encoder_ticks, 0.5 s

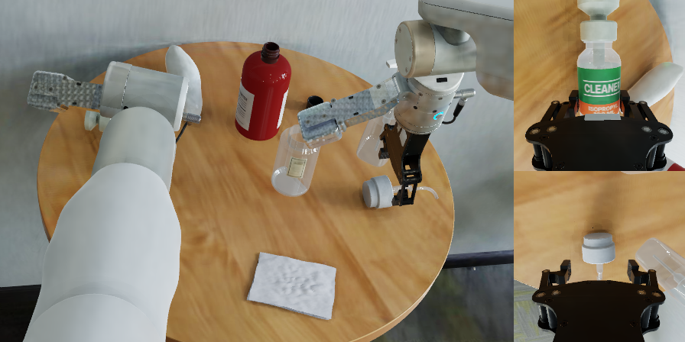R joints 81 8 -105 -41 8 31 60, 588 -142 70, 20 -12 -97, 98 6 19, 66. L joints -51 0 12 -28 -90 2 37, 695 175 46, 63 -7 -77, 75 -19 63, 44. Camera -2 202 717, 67 -18 -73, -11 -98 13
2967,2135,857,1585,2137,2400,2728,66,1470,2043,2181,1727,1021,2076,2470,44

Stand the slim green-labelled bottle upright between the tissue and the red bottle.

2969,2133,858,1586,2136,2400,2727,67,1546,2065,2188,1575,1021,2117,2567,0
